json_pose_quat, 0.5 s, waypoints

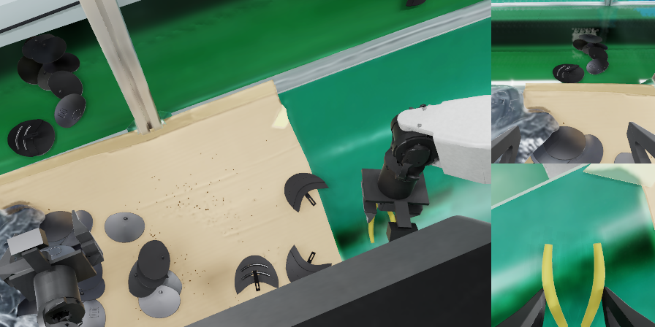R 282 -286 25, -30 15 -94, 42 91 1, 47. L 442 237 144, 93 0 -37, -1 -100 -1, 89. Camera 150 30 989, 31 -13 -94, -38 -92 0
{"right": {"position": [0.282, -0.286, 0.025], "rotation": [0.167, -0.213, -0.962, -0.041], "gripper": 0.047}, "left": {"position": [0.442, 0.237, 0.144], "rotation": [0.001, -0.828, 0.004, -0.560], "gripper": 0.089}}

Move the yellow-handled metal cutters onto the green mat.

{"right": {"position": [0.283, -0.285, 0.017], "rotation": [0.168, -0.215, -0.961, -0.043], "gripper": 0.066}, "left": {"gripper": 0.090}}
